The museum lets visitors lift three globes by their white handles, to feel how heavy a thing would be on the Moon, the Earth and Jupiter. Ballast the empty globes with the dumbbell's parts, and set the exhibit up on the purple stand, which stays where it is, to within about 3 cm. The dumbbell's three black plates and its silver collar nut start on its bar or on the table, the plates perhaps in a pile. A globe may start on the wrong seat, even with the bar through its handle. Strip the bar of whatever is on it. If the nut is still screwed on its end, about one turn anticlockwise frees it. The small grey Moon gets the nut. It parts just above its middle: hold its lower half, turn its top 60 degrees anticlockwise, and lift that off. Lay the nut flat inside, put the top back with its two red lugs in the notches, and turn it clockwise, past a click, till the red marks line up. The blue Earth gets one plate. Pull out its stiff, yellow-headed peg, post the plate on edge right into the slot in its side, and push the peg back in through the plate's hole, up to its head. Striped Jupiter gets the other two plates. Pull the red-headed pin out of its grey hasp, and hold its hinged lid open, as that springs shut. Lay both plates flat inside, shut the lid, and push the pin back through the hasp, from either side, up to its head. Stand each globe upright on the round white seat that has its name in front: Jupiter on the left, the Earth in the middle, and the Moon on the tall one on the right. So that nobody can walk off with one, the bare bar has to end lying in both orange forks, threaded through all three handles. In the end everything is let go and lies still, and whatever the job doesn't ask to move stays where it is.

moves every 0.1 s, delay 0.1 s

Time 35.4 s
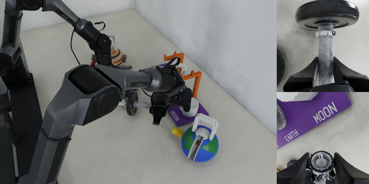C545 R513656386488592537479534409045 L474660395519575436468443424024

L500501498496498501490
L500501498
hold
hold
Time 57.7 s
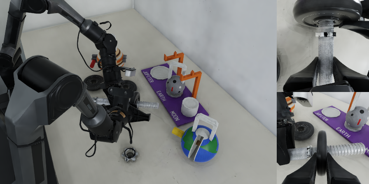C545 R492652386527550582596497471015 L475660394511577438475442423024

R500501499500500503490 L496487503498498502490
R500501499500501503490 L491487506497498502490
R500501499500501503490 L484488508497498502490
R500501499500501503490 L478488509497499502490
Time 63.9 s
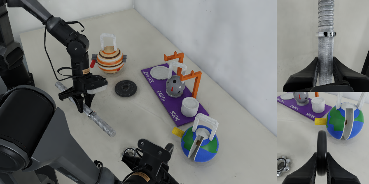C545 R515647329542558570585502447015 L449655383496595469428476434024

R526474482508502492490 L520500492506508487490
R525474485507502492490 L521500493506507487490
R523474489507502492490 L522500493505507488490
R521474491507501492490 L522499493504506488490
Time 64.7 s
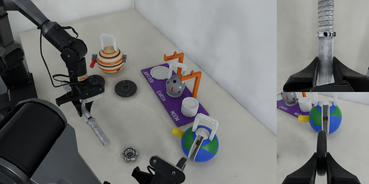C545 R521646318546557568582503443015 L449655380498598479419486443024

R514475503506500492490 L522497489505509486490
R513475503506500492490 L523497488505510486490
R513475503506500492490 L522497490503508487490
R511478503506500493490 L521497493501505489490
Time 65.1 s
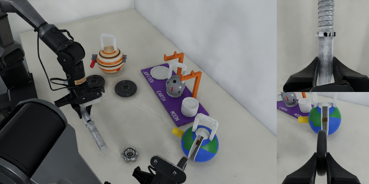C545 R522645318546556569582502443015 L450655378501599485414493449024

R508483502505500494490 L520497495500503490490
R505489501503500496490 L520497496499503490490
R503495500 L521497495499503490490
R501498500 L520497495499503490490
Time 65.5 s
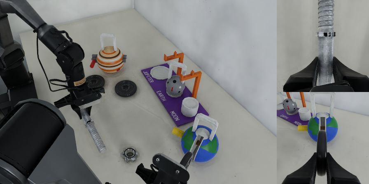C545 R524640319549550572582501443015 L450655377502599486413494450024

L518497495499502491490
L515497495498501492490
L511498495498501494490
L507498497499500497490
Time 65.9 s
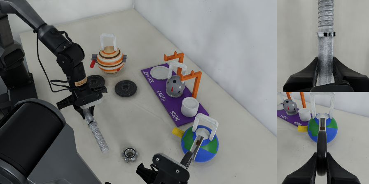C545 R525640319549550572582501443015 L453655377507599486412499452024

L503499499
hold
hold
hold
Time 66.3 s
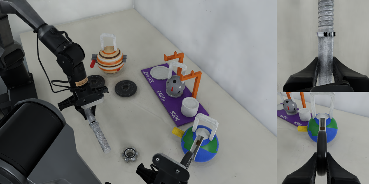C545 R525640319549550572582501443015 L454655376509599485412501452024

L500509500
L500516500
L500515500
L499516501
L498516501
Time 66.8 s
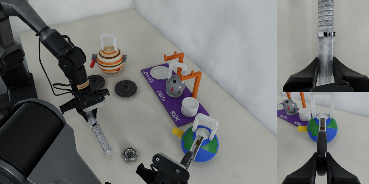C545 R525640319549550572582501443015 L455658376509599485412501452024

L498515501
L497514501
L497510501
L496509501
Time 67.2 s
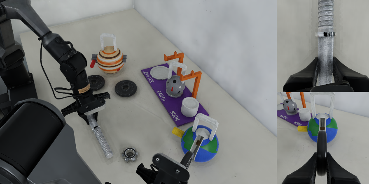C545 R525640319549550572582501443015 L455663376509599486412501452024

L496509502
L495510502500500502490
L495510502
L495508502
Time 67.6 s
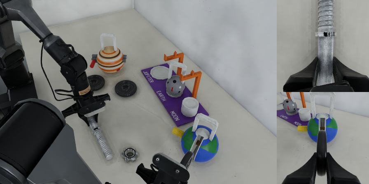C545 R525640319549550572582501443015 L455665376509599486412501453024

L496505502
L496503502
L496503502
L496503502
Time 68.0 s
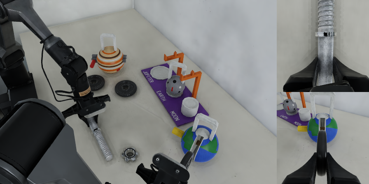C545 R525640319549550572582501443015 L455665376509599486412501453024

L496503502
L496503502
L496503502
L497502502
L497502502
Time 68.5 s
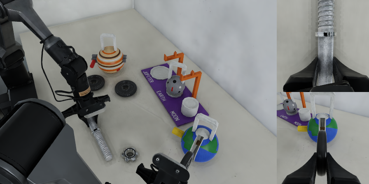C545 R525640319549550572582501443015 L455665376509599485411501454024

L497502502
L497502501
L498502501
L498502501
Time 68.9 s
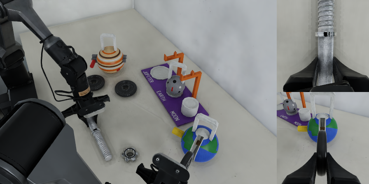C545 R525640319549550572582501443015 L454665376509599485412501453024

L499502501
L498502501
L499502501
L499501501
L499501501
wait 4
L499501500501500501520
L499501500500500501520
L499501500500500501516
L498504501
L498505502
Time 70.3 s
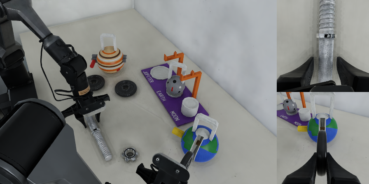C545 R525640319549550572582501443015 L455664376510598484412501452043

L498504502
L498504502
L499503502
L499503501
L499488503
L499472504
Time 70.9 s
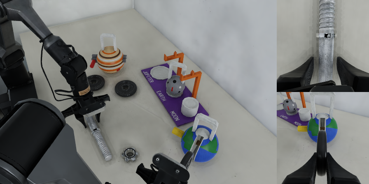C545 R525640319549550572582501443015 L455665376509598484412500452043

L500467505
L513469498498496492500
L525477491496492486500
L537484486493489482500
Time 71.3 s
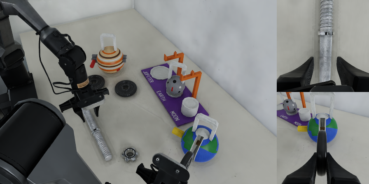C545 R525640319549550572582501443015 L455657377510598485413501450043

L545486481491488479500
L534489484493492484500
L534492484492492484500
L537495484492492484500
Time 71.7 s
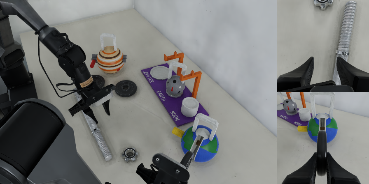C545 R525640319549550572582501443015 L467654373529594480421512440043

L531496486493493486500
L534494486491493486500
L538493486489493485500
L534493488490494487500
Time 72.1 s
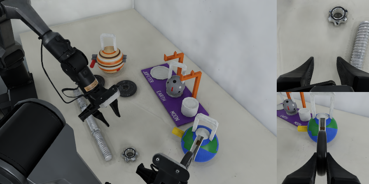C545 R525640319549550572582501443015 L477654370544587477429518432043

L537492489489494486500
L542491489487494486500
L537491490488495487500
L539490490486496488500
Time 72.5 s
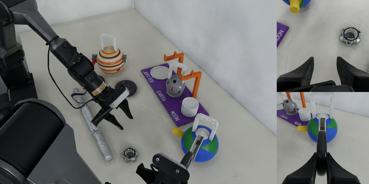C545 R525640319549550572582501443015 L489654367556578472436519425043

L541488490484497488500
L538488491485498489500
L540487492484499489500
L539486492484500490500
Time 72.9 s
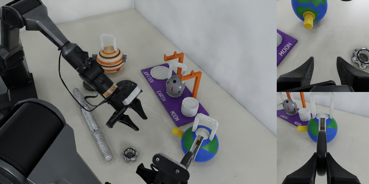C545 R525640319549550572582501443015 L503652365567565464443514419043

L537486492484500491500
L524489493489501494500
L520489494490501495500
L518489494491502495500
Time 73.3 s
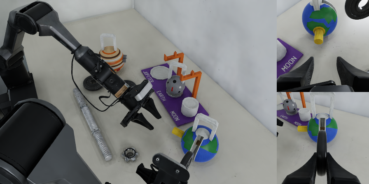C545 R525640319549550572582501443015 L513651365571556458445508417043

L518489494491502495500
L515490494492502496500
L513491495493502496500
L510491495493502497500
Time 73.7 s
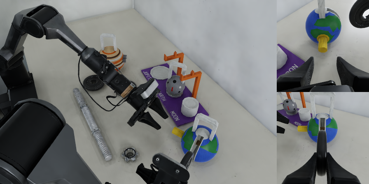C545 R525640319549550572582501443015 L518650365573551454445504417043

L509491495494502497500
L509491495494502497500
L509491495494502497500
L506492495495502497500
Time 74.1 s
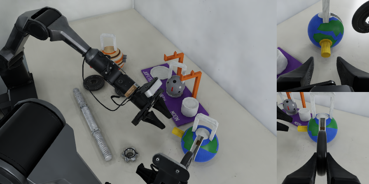C545 R525640319549550572582501443015 L521649365574548452444502417043

L503492495496502498500
L501493495497502498500
L501493495497502498500
L500493495498502498500
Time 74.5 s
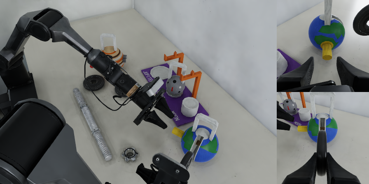C545 R525640319549550572582501443015 L522649365574546451444501417043

L500493495
L500494496
L500495497
L500497498
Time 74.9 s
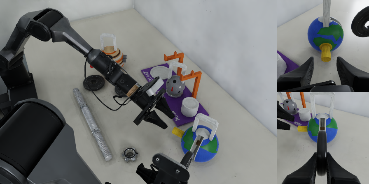C545 R525640319549550572582501443015 L522648364574545449443500418043

L500498499
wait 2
L499498498
L499496496499500501500
L499497497
L500497498
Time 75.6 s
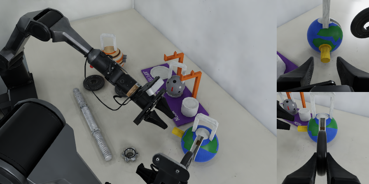C545 R525640319549550572582501443015 L522648363574544449443499418043

L499498498
L500498499
hold
hold
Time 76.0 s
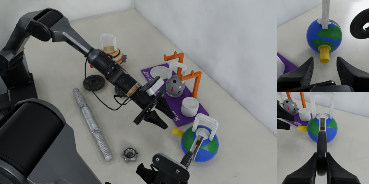C545 R525640319549550572582501443015 L522647363573544448443499418043

hold
hold
hold
hold
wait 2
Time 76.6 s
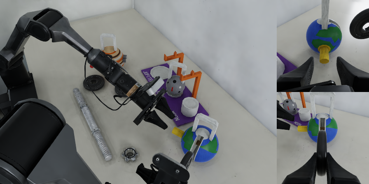C545 R525640319549550572582501443015 L522647363573544449443499418043

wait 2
R504501506
R507503512
R506503511
R504504506
R507507506
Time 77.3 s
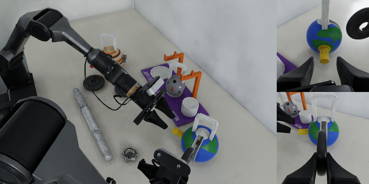C545 R526639322549548573583501444015 L522647363573544449443499418043

R511509510
R512510512 L508508494
R511509512 L515514490
R510508510 L517520488
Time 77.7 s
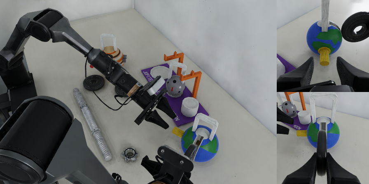C545 R528641325549549572582501443015 L524646362574543449443499418043

R508507506 L511523491
R508507507 L509522493
R509508509 L508518494
R509508509 L508516494
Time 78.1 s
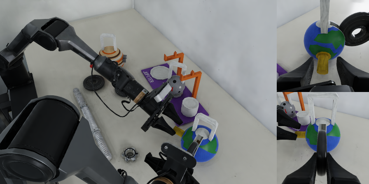C545 R530643328549549572582501443015 L529650358574543448443500418043

R507506506 L505514496
R506506505 L502513498
R506506506 L500511500
R507506507 L499510501
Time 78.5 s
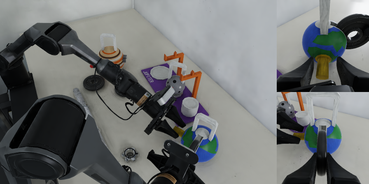C545 R532644331549549572582501443015 L531651357574543448443499418043

R507506507 L499510501
R507505506 L499510501
R505505504 L499509501
R504504502 L500506501
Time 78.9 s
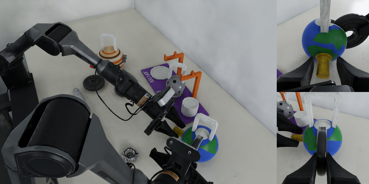C545 R533645332549549572582501443015 L530653357574544448443499418043

R503503501 L500503500500500500460
R502503501 L500501500500500500460
R502503500 L500500500500500500472
R501503501 L500499500500500500479
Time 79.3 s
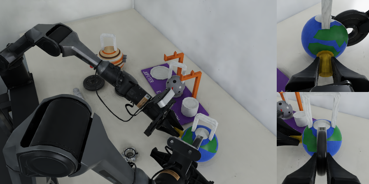C545 R534645333549549572582501443015 L530654357573544449443499418021

R501502500 L500499500500500500479
L500499500500500500479
hold
hold
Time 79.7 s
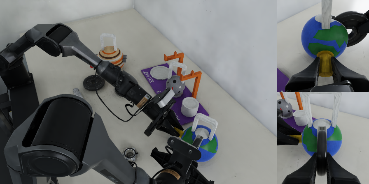C545 R534645333549550571582501443015 L530654357573544449443499418021

hold
hold
hold
hold
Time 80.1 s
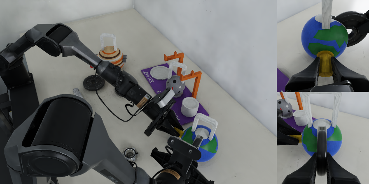C545 R534645333549550571582501443015 L530654357573544449443499418021

R500500500500503499490 L497499504
R500500500500506499490 L493499508
R500500500501508500490 L490500511
R500500498501509500490 L487500510
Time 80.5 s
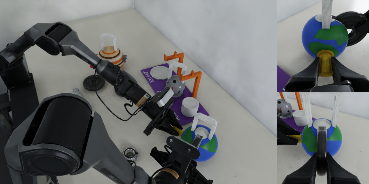C545 R533646334550549571582500442015 L529654358574545449444499417021

R503499495500508500490 L483500512499500499490
R506498492499507500490 L480500513
R508498489500507501490 L480500512
R508497489500507500490 L486500507
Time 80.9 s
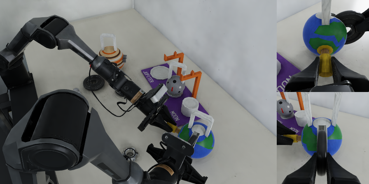C545 R532646336552550569580500440015 L524654363574545450444500417021

R507497491500504500490 L489500506
R505497493500501500490 L490500506
R503497495500498500490 L490500506
R503497497500497500490 L490500506
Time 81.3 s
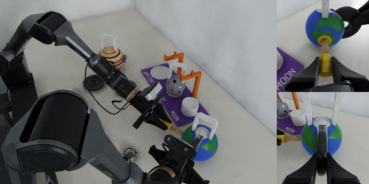C545 R533646334554550568579500438015 L521654364574545449444500417021

R502498499501496500490 L491500507
R500499501501494500490 L492500508
R498499503501493500490 L492500508
R497500505502494500490 L494499506
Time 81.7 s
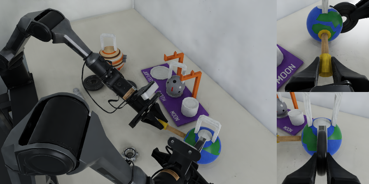C545 R535646331553551568579499439015 L518654365573545449443500418021

R496500506502496500490 L497499504
R495500506502496500490 L499499504
R495500506502496500490 L499499504
R495500506502496500490 L499499503
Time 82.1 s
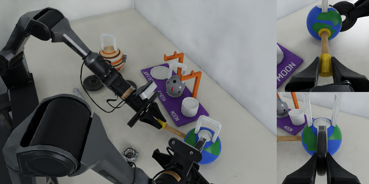C545 R535646331552550569580499440015 L517654366573545449443500418021

R496500506501497500490 L499499504
R496500506 L500499503
R496500505 L500499502
R497501504
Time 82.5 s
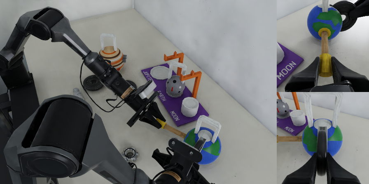C545 R535645332551550570581500441015 L517654366574544449443499418021

R498501503
R498501502
R498500502
R498500501
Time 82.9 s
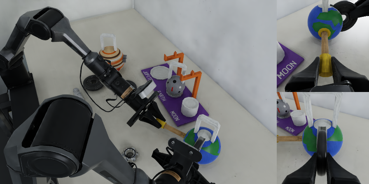C545 R535645332551550570581500442015 L517654367574544449443499418021

R499501501
R499500501
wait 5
R502502504
R504503508
R506504509
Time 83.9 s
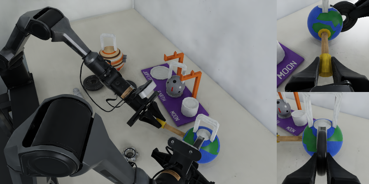C545 R534646333550550571582500442015 L517654367574544449443499418021

R508504507
R510504504
R511504503
R511504502
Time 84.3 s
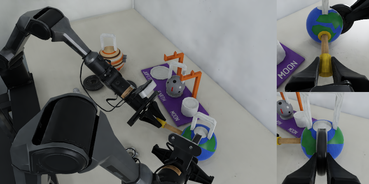C545 R535647337548549572583501444015 L517654367574544449444499417021

R509504499
R507505496498502500490
R506504494498502500514
R506503494498503500513
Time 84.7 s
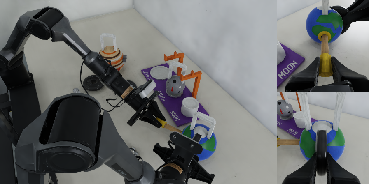C545 R536647338548549573583501444016 L517654367574544449444499417021

R505504494498502500510
R503510492496503502500
R502513490495504503500
R502514490495504503500
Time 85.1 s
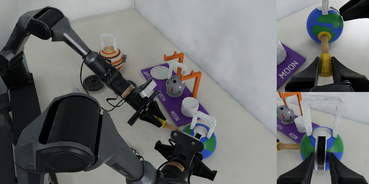C545 R537645340548545575584501445027 L517654367574544449444499417021

R502513491495504503500
R501511492496503502500
R500509495497502502500
R498506497
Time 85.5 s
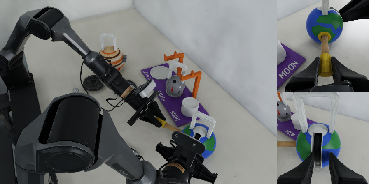C545 R538646338550549572582499443027 L517654367574544449444499417021

R498504498
R498503499
hold
hold
